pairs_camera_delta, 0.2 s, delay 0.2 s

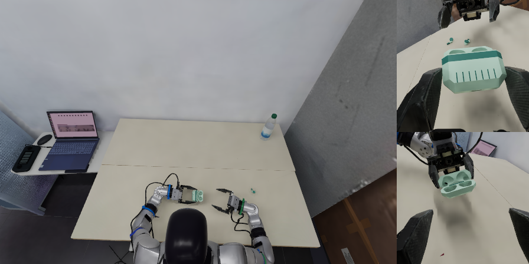R 87 327 912, -93 -21 29, 32 -86 41, 71. L -20 324 935, 99 14 5, -13 96 -24, 54. Camera 1008, 2 -65 -76

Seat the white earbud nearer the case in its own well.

R: position x=+43 y=-7 z=-9 rotation rx=-7.5 ry=+11.2 rz=+14.7 | L: position x=+8 y=-2 z=+3 rotation rx=+5.7 ry=-2.9 rz=-4.8 grip=-41
